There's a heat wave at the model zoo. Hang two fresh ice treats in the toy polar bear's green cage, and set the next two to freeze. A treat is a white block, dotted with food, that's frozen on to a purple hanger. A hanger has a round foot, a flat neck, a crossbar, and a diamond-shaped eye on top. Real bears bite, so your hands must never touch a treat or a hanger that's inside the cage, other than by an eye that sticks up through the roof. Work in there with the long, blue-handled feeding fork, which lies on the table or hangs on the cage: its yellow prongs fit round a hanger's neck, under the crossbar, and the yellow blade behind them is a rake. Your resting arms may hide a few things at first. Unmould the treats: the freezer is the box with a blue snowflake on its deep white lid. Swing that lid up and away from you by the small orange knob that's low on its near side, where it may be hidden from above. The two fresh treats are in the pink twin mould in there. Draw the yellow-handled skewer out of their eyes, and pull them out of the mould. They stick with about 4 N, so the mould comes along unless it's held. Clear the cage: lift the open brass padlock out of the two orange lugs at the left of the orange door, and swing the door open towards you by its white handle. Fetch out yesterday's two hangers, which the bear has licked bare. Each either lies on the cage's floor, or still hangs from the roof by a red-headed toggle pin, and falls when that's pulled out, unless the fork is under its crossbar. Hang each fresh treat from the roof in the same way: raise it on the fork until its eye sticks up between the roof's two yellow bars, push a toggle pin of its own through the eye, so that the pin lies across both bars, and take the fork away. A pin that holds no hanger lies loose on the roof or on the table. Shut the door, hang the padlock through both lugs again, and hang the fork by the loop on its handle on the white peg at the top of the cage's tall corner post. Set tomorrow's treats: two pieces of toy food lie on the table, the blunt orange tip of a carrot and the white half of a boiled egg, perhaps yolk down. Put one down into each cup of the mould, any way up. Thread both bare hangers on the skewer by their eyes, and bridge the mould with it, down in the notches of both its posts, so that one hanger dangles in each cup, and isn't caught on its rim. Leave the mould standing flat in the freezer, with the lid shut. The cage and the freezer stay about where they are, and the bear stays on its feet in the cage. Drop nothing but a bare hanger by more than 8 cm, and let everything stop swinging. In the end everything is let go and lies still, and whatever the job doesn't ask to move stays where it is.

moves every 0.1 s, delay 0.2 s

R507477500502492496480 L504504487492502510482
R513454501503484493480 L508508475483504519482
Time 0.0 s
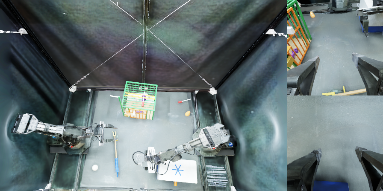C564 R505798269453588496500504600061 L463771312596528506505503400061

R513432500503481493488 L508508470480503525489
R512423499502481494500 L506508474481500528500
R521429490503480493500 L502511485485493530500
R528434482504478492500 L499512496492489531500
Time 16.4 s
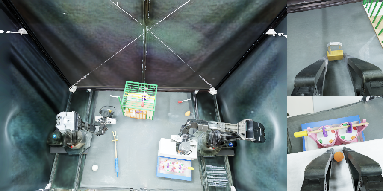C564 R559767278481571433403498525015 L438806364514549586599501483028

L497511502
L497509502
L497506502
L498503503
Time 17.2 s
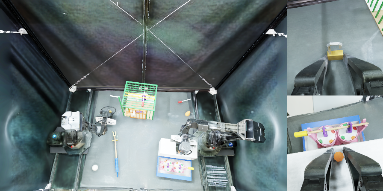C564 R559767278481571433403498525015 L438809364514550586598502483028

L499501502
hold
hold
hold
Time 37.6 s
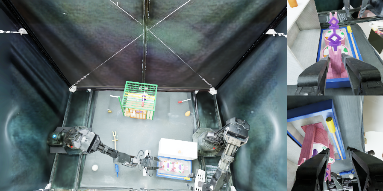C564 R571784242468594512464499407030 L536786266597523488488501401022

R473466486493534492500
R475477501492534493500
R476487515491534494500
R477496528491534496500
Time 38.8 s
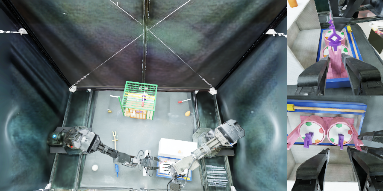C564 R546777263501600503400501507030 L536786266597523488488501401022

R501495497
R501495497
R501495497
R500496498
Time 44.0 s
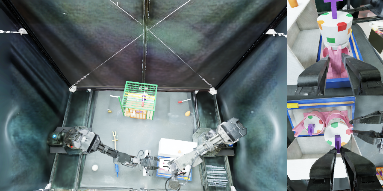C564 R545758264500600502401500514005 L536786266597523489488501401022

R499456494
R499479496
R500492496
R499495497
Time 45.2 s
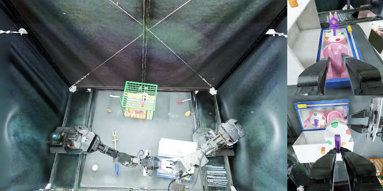C564 R545737261498600500401498514005 L536786266597523489488501401022

R494498513500508501496
R488496528500517501496
R484495539500522500496
R482493543500524500496
R483493541500524501496
R483494540500524500496
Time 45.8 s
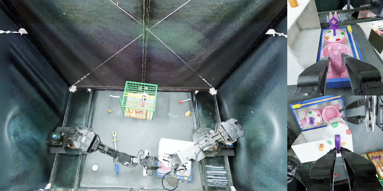C564 R541736269498600501405498532005 L536786266597523489488501401022

R483495540500523500496
R483494541500523500496
R483496539500524500496
R482498537500524500496
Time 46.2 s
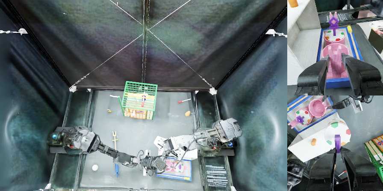C564 R535734283498600501418498557005 L536786266597523489488501401022

R480504532500523500496
R478508529500523500496
R475514524500523500496
R473518522500523501496
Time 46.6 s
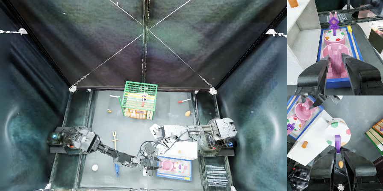C564 R528735294499600502438498578005 L536786266597523489488501401022

R472520520500523501496
R471521518500523501496
R471522518500523501496
R470522518500523501496
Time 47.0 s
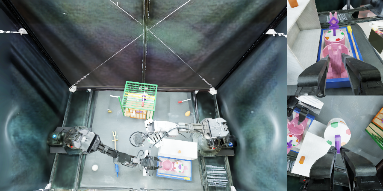C564 R518742300500600502463498593005 L536786266597523489488501401022

R470522518500523501496
R471521518500523501496
R471521518501523501496
R471520519501523502496
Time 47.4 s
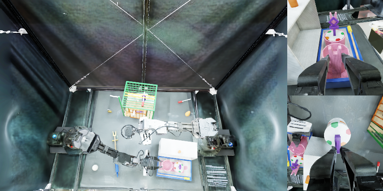C564 R507751305501600502490498599005 L536786266597523489488501401022

R470520518501523502496
R471520518501524502496
R472520515501523501496
R474521512501523501496
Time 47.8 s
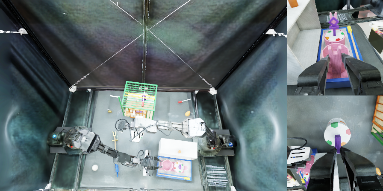C564 R496761309502600502519497598005 L536786266597523489488501401022

R476522507501523501496
R478523502501523502496
R487512502501515502496
R489511500501511502496
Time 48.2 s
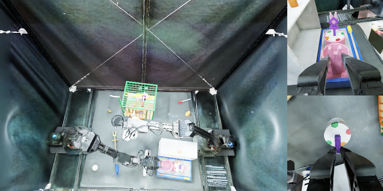C564 R487771311503600502546496588005 L536786266597523489488501401022

R490510497501510502496
R490513496500510502496
R492508496500508502496
R494506499501505502496
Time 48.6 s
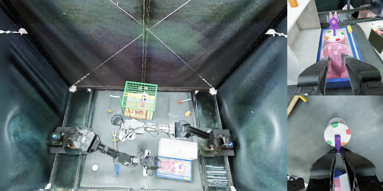C564 R483779310504600502560496580005 L536786266597523489488501401022

R497504501501503502496
R498502502
R500502501
R501500502
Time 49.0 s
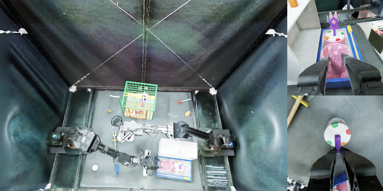C564 R481784309503600502564497576005 L536786266597523489488501401022

R501500502
R501500502
R501500502
R501499502
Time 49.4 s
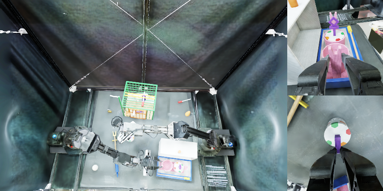C564 R481786309503600502565497576005 L536786266597523489488501401022

R501499502
R501499502
R501499502
R501499502
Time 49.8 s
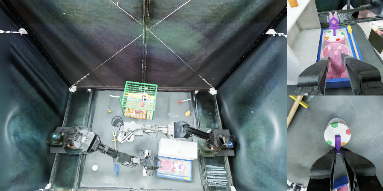C564 R481786309503600502565497576005 L536786266597523489488501401022

R501499502
R501499502
R501499502
R501499502
R501499502
R501499502
R501499502
R501499502
R501499502
R501499502
R501499502501501501522
R501499502501501501522
R501497502501501500516
R501493502
R500493501
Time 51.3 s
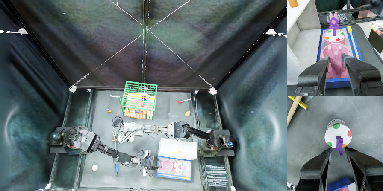C564 R481788309503600502565497576024 L536786266597523489488501401022

R499493501
R499494501
R499494500
R499494500
R501473499500496502500
R503453497499493502500
R514442491499485501500
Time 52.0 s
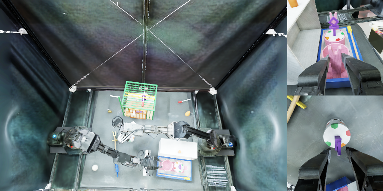C564 R481787309503600503565496576026 L536786266597523489488501401022

R524444486500478501500
R529448481500474500500
R532450480500473499500
R533454482500473498500
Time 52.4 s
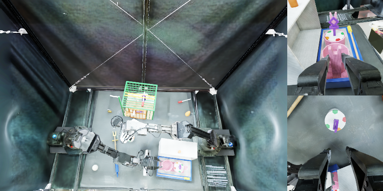C564 R486767307500600503549498587026 L536786266597523489488501401022

R533455483500473498500
R534456483500473498500
R535458481500472498500
R541468477500472498500
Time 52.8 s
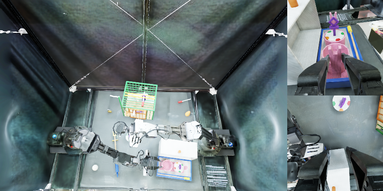C564 R497748300499600503516498599026 L536786266597523489488501401022

R546477473500471498500
R550491470500471498500
R551502469500472497500
R551509469500473497500
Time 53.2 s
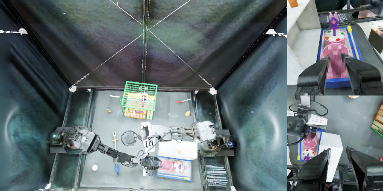C564 R512734292497600502481497598026 L536786266597523489488501401022

R552513469501473497500
R549522470501471497500
R547531470501470496500
R541544474501471496500
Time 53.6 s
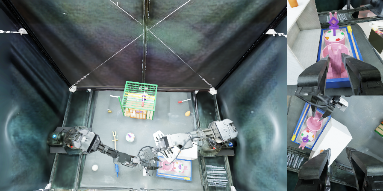C564 R531733281495600501449497586026 L536786266597523489488501401022

R536554477502472496500
R532561480502473495500
R530563481502473495500
R530563481502473496500
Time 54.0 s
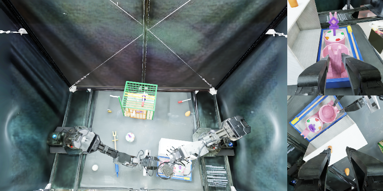C564 R547744272494600500422496562026 L536786266597523489488501401022

R531563481502473496500
R532564481502473495500
R533564482503473495500
R522546488503483496500
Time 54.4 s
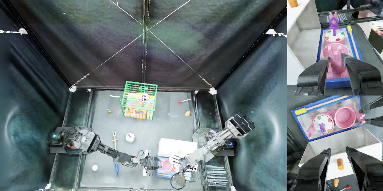C564 R557762265494600498406495532026 L536786266597523489488501401022

R512528496503492496500
R505517501503498496500
R504514503503500495500
R503514503502500495500
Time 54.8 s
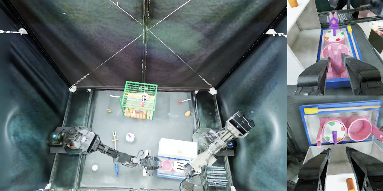C564 R563772260494600498401495514026 L536786266597523489488501401022

R503514503502500495500
R503512502502500496500
R502508501502500497500
R501504501
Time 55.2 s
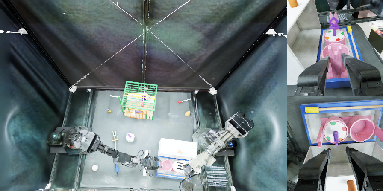C564 R564774261496600499401497513026 L536786266597523489488501401022

hold
hold
hold
hold
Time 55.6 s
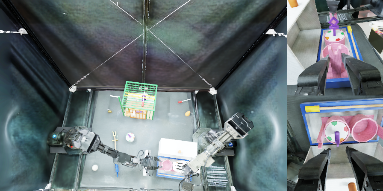C564 R564775261498600500401498513026 L536786266597523489488501401022

R499506501500501500500
R499512502
R499514502500502500500
R499511502
R499509501
R500509500
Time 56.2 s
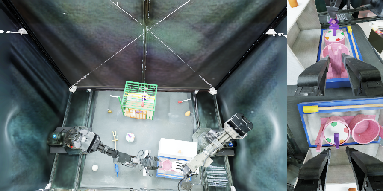C564 R564779262498600500401498514026 L536786266597523489488501401022

R500509500
R501509500
R501509500
R501506500
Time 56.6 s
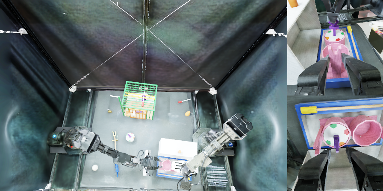C564 R564781262499600500401499514026 L536786266597523489488501401022

R501503500
hold
hold
hold
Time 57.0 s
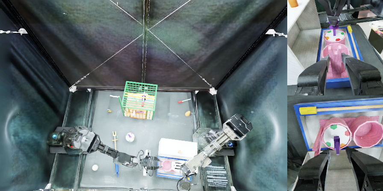C564 R564783262499600500401499514026 L536786266597523489488501401022

R500501500500500500474
R500501500500500500474
R500500500500500500487
hold
hold
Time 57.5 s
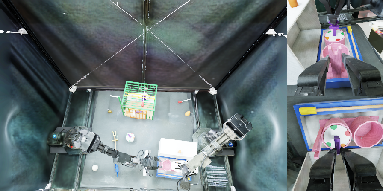C564 R564783262499600500401499515005 L536786266597523489488501401022

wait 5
R500495500
R500489500
R500482500
R498476499
R497466497
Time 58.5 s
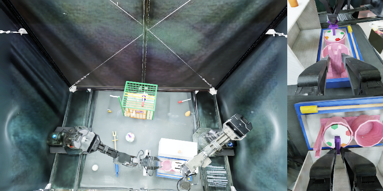C564 R564783262500600501401500515005 L536786266597523489488501401022

R497459496498500503497
R497451494498500503497
R496446491498499503497
R496440489498499502497
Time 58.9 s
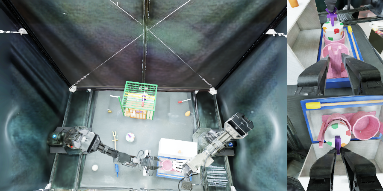C564 R565773262501600502401500515004 L536786266597523489488501401022

R496437488
R497456491498500502497
R499477494
R499491495
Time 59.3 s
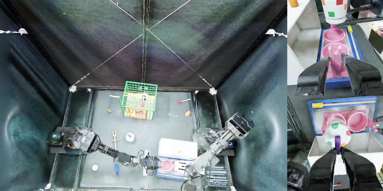C564 R564755260500600501401500515004 L536786266597523489488501401022

R498494495
R498494495
R498494496
R499496497
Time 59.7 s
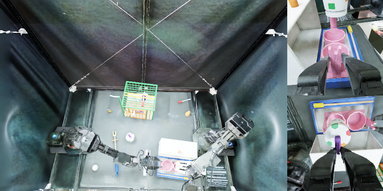C564 R564752260500600501401500515004 L536786266597523489488501401022

R499498498
hold
hold
hold
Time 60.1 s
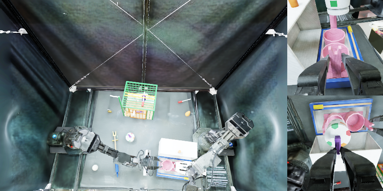C564 R563751259499600500401499515004 L536786266597523489488501401022

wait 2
L500500500500501500519
L500500500500501500519
L501498500500500500516
L503491501
L503489500
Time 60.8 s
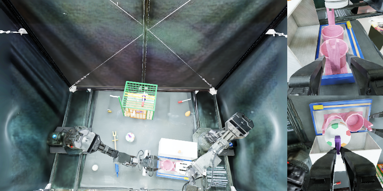C564 R563751259499600500401499515004 L535789266596526488487502401039

L503490500
L503490500
L503491500
L502492500
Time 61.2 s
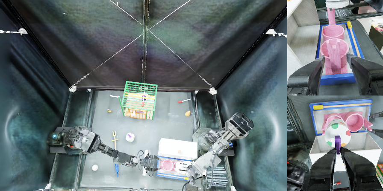C564 R563751259499600500401499515004 L535789266596526488487502401040

L502492500
L502494500
L487493502
L472492504
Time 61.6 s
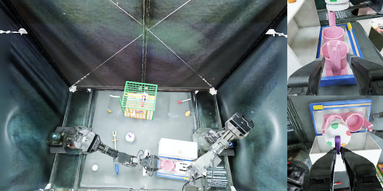C564 R563751259499600500401499515004 L536788266596524488487502401040

L470497502
L466504505500500505500
L461508511500500508500
L461507514500500509500
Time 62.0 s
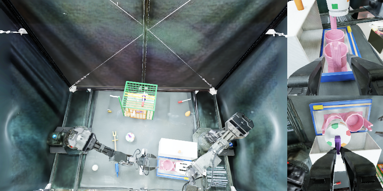C564 R563751259499600500401499515004 L529783268597522488488502401040

L461511517501499511500
L460514521502499513500
L459515523502499514500
L471515518502499511500
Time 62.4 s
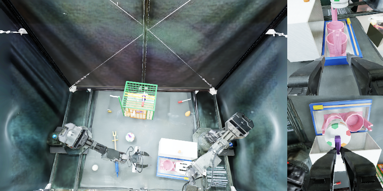C564 R563751259499600500401499515004 L517782271595530489488501401040

L470515517502498511500
L463517516502498513500
L457517518501498515500
L469516512501499512500
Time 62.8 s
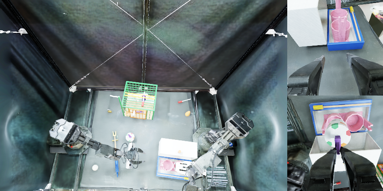C564 R563751259499600500401499515004 L507782277591540490489501401040

L467517506501499512500
L461519504502498514500
L453519501501498516500
L465518497499499513500
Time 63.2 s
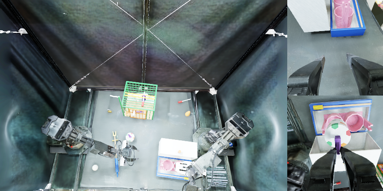C564 R563751259499600500401499515004 L496783281586550493490502400040

L465518494498498513500
L460520493500498514500
L454519488500498515500
L466518491499499512500
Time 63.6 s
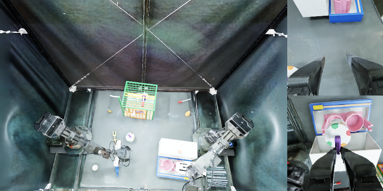C564 R563751259499600500401499515004 L485784280580559494491502400040

L466518493499498512500
L461519494501498514500
L454519489502499515500
L466518492501499512500
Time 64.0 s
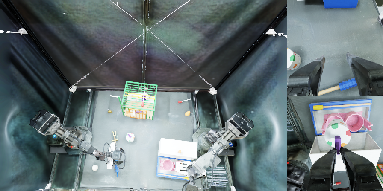C564 R563751259499600500401499515004 L474785276574567495493500400040

L466518494501499512500
L462517494502499513500
L455517490503500515500
L468516493503500511500
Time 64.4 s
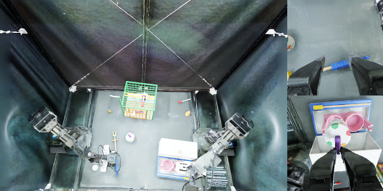C564 R563751259499600500401499515004 L463786273566575496495498400040

L468516494503500511500
L463516495503499512500
L456516491503500514500
L469515494503501511500
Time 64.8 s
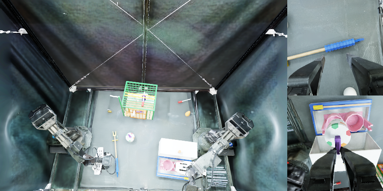C564 R563751259499600500401499515004 L452787270556583497497498400040

L470514495503501510500
L465513494503499511500
L461513491503500512500
L470511493503500510500
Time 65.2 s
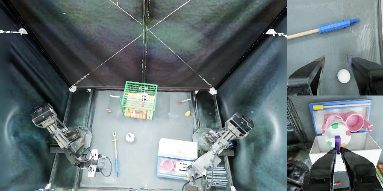C564 R563751259499600500401499515004 L440789267546589497497498400040

L476510494503500508500
L479509494502499507500
L480508493502500506500
L484508494502500506500
